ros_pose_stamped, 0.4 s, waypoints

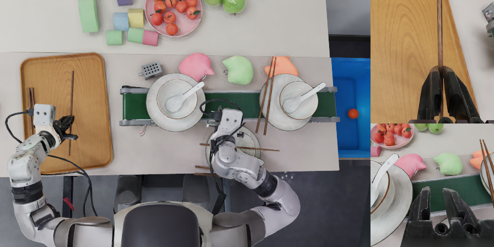R 290 -165 165, 81 -10 -57, -12 -99 0, 16. L 275 269 87, 61 -28 -75, -11 -96 27, 5. Camera 162 1 934, 12 -8 -99, 0 -100 8
right_pose: {position: {x: 0.2899, y: -0.1647, z: 0.1655}, orientation: {x: 0.885, y: -0.053, z: 0.462, w: 0.026}}
right_gripper: {position: 0.0156}
left_pose: {position: {x: 0.2752, y: 0.2691, z: 0.0867}, orientation: {x: 0.934, y: -0.005, z: 0.325, w: 0.147}}
left_gripper: {position: 0.0050}

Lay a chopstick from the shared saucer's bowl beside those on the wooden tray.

right_pose: {position: {x: 0.2592, y: -0.2441, z: 0.1536}, orientation: {x: 0.898, y: -0.038, z: 0.404, w: 0.168}}
right_gripper: {position: 0.0169}
left_pose: {position: {x: 0.2543, y: 0.3600, z: 0.0615}, orientation: {x: 0.963, y: 0.053, z: 0.262, w: 0.015}}
left_gripper: {position: 0.0000}
